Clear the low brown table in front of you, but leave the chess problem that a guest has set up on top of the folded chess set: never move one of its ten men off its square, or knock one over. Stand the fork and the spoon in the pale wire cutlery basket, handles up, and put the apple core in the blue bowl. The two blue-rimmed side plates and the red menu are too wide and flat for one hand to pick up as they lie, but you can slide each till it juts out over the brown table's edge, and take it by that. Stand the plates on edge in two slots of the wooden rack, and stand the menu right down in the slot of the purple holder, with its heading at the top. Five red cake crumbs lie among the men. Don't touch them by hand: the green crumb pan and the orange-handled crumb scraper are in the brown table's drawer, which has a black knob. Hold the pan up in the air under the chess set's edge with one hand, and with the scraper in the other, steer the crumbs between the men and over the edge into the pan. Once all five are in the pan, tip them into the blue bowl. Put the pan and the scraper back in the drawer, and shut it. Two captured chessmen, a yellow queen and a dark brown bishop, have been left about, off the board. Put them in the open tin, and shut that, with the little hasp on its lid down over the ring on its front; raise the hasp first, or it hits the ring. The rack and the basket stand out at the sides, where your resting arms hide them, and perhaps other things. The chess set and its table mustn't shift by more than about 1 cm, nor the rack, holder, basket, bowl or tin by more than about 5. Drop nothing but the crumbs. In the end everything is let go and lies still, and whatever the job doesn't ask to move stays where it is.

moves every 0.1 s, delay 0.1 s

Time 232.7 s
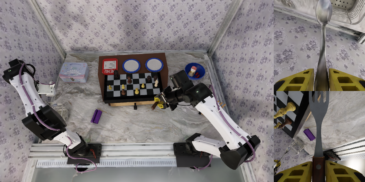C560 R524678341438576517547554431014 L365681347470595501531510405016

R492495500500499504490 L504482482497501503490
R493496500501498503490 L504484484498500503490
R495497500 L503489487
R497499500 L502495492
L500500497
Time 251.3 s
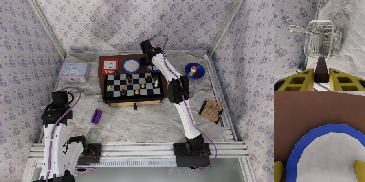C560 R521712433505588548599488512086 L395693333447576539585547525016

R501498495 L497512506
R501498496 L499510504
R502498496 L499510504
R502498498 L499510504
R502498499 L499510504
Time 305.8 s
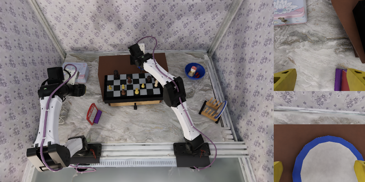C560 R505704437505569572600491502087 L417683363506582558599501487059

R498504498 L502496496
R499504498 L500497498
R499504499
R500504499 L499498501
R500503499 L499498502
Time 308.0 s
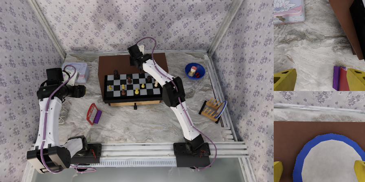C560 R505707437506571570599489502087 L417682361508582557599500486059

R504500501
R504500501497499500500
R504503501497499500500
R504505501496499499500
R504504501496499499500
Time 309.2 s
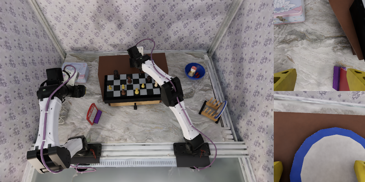C560 R504712437507573568599488503087 L417682361508581557599500486059

R503499500
R503499499
R503499499
R503499499
R503499499
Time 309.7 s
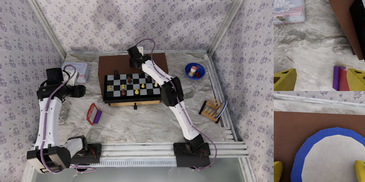C560 R504712437506573568599489504087 L417682361508581557599500486059

R503499498
R503499498
R503499498
R503499498
R505498499
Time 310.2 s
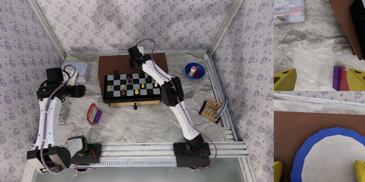C560 R504712437505574567599489505087 L417682361508581557599500486059

R507498500499502499500
R512499500
R517498500
R522498500
R523499502
R521499503500501499500
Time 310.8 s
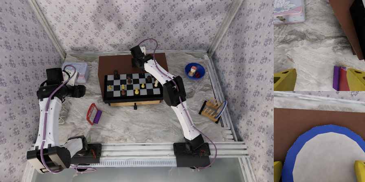C560 R508712436506575566599488504087 L417682361508581557599500486059

R520499504
R520499505
R521499504
R522499505
R522499505501501500500
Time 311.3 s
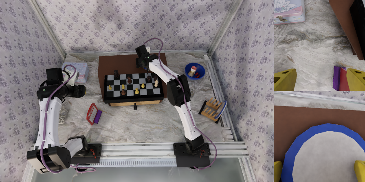C560 R515712436506576565599488505087 L417682361508581557599500486059

R521499505
R521499505501502499500
R521499504
R521499504501502499500
R522499504
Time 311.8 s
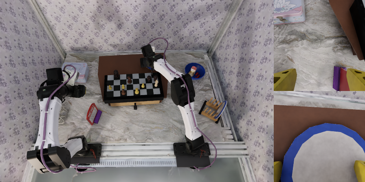C560 R523712436506576564599488505087 L417682361508581558599500486059

R522499504500501499500
R522499504
R522499504
R522499503
R521499503501502499500
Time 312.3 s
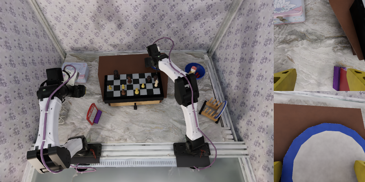C560 R530712436506577563599489505087 L417682361508581558599500486059

R521498504
R521499504500502499500
R522499504
R523499503
R517498502
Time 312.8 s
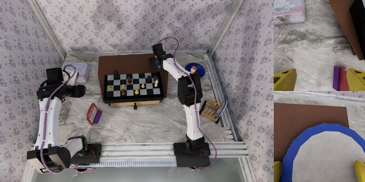C560 R537712437506578562599489505087 L417682361508581558599500486059

R510498503
R505498503
R503498503
R503498503
R503498503
R503498503
R502498503
R502498503
R502498503
R502499503
R502499503
R502498503
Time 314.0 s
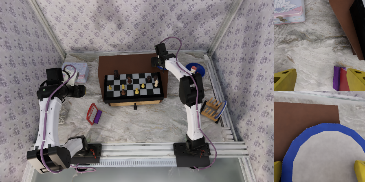C560 R540712437507578562599488504087 L417682361508581558599500486059

R500499502
R498499502
R497499501
R496499501
R497499501
R497499501
R497499501
R497499501
R497499501
R498500501
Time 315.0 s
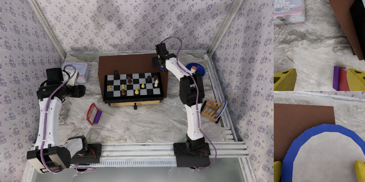C560 R542712437508578562599487503087 L417682361508581558599500486059

hold
hold
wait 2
R493489499499500501500
R486477498499499502500
R488464503503501511493
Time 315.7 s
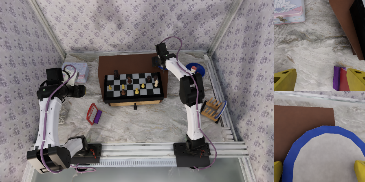C560 R541711437508577563599487503087 L417682361508581558599500486059

R490457508506501519493
R494461508507501529500
R496454511511501537500
R502445513514501542500
R502441511516500545500
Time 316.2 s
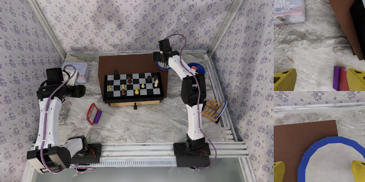C560 R541704440494575566599510498081 L417682361508581558599500486059

R498443507515496546500
R496447503515493547500
R497452497513490547500
R500454492512489547500
R503459483509486546500
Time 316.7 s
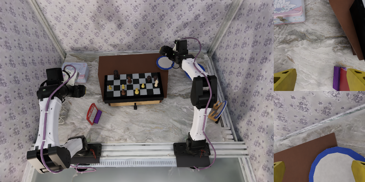C560 R549697442464557574582557496081 L417682361508581558599500486059

R505462475508483545500
R506471464505481544500
R508479455502479542500
R507489446499478539500
R507495442497477536500
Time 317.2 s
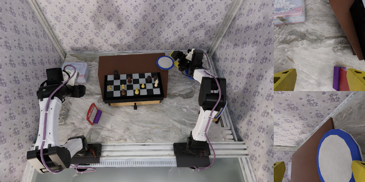C560 R559702431436533570542591496081 L417682361508581558599500486059

R501498456500480527500
R496501472503483518500
R490509488505486510500
R488523494502489506500
R489520495501491504500
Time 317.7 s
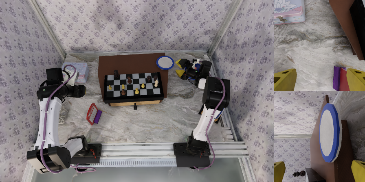C560 R563708421422516561517598496081 L417682361508581558599500486059

R491509494501492503500
R491498493502493503500
R491496493502493502500
R491498493501493502500
R491499492500493502500
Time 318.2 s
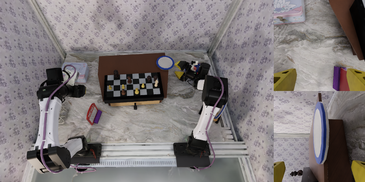C560 R563712421421515560516599497081 L417682361508581558599500486059

R492499493500494502500
R494500495500495502500
R496501497500497501500
R497502499
R498502500
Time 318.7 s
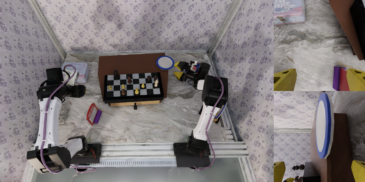C560 R561711420418513555514599498081 L417682361508581558599500486059

hold
hold
R502501501
R502501501
R501500501
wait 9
R499500506
R497501512
R497501517
R497500521
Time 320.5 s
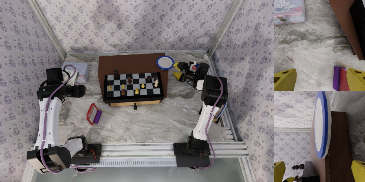C560 R560713420417513554514599497081 L417682361508581558599500486059

R498498522
R498497521
R497498521
R496499520
R495500520497502500500
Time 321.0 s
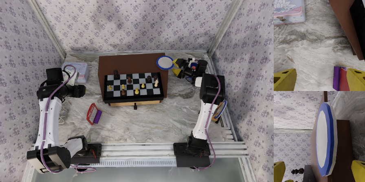C560 R558712427417512554514599501081 L417682361508581558599500486059

R496501520497502500500
R496501519497502500500
R497500518497502500500
R498501513497502500500
R500501509497502500500
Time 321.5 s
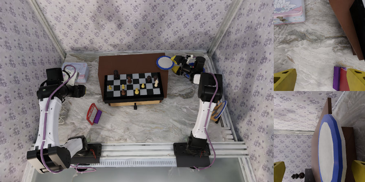C560 R556711432417511554514599501081 L417682361508581558599500486059

R500503506497502500500
R501503506497501500500
R501503506
R500502506
R500502504
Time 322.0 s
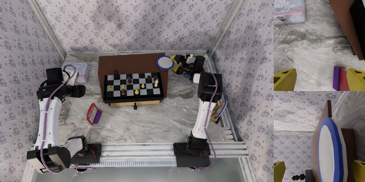C560 R556711434417512554514599500081 L417682361508581558599500486059

R500501502
hold
hold
hold
hold
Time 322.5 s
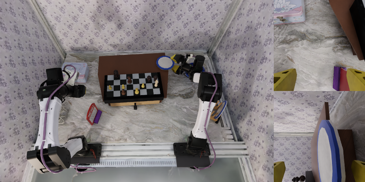C560 R557711434417513555514599497081 L417682361508581558599500486059

hold
hold
hold
R500500500501500500460
R500500500501500500460
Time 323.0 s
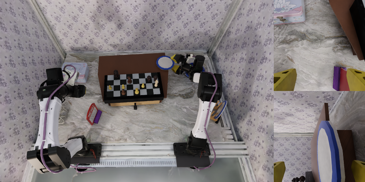C560 R557711435418513555514599497071 L417682361508581558599500486059

R500500500501500500460
R500499500501500500460
R499497500501500500468
R500497500502500500492
R500498499501500500492
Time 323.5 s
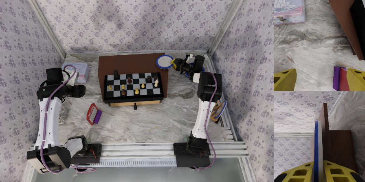C560 R557712435418513555514599497008 L417682361508581558599500486059

R500498499501500500492
R505490499
R510481499500501500492
R520466500499502499492
R528450500499503497492
R543442497501511490492
R556437493504518482492
R563444482503523475492
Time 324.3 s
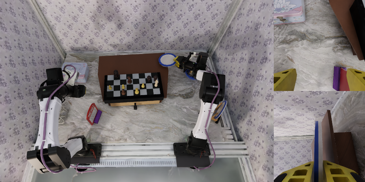C560 R563705435421518559518598493008 L417682361508581558599500486059

R565457473500525470492
R564475459494525467492
R562490447488524465492
R559501434483521465492
R557503426481519464492
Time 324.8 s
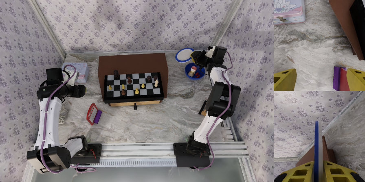C560 R586687426453541579549586485008 L417682361508581558599500486059

R551505416479515464492
R546505409477512465492
R539506404475509467492
R534507401473507469492
R528509398471504471492
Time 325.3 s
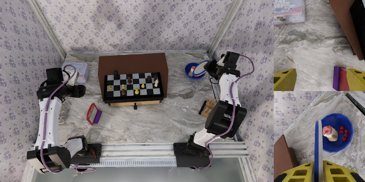C560 R603684398491569572574553459008 L417682361508581558599500486059

R523510396469503473492
R518509396469502475492
R514508396469501477492
R509508423476500484492
R505508449483500491492
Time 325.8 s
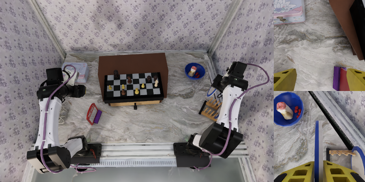C560 R610683367518585550584514447008 L417682361508581558599500486059

R502510471489500496492
R501509479492501499492
R500507482494502500492
R500506483495502500492
R500504486496502500492
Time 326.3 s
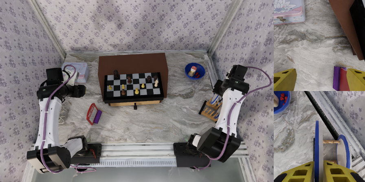C560 R611684360522588542585504447008 L417682361508581558599500486059

R500501490
R500498495
R500499499
hold
hold
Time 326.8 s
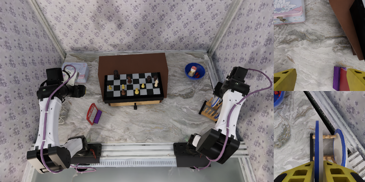C560 R611685357523589539584502446008 L417682361508581558599500486059

hold
R500503501
R500506502501499500492
R500506502
R501505504
R502503507504499498492
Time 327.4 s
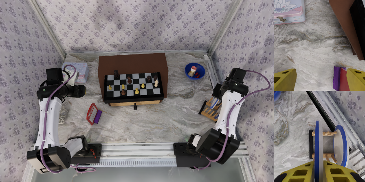C560 R610688355522591536584502446008 L417682361508581558599500486059

R503502508505499498492
R503502508505499498492
R503502509505499498492
R503502509505499498492
R503502509505499498492
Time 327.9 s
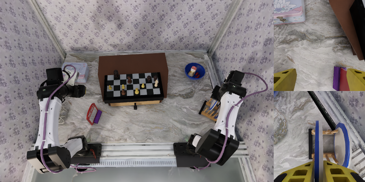C560 R610692355522591536584502446008 L417682361508581558599500486059

R503502510505499498492
R503501510505499498492
R503503509504499498492
R503503509504499498492
R503502509504499498492
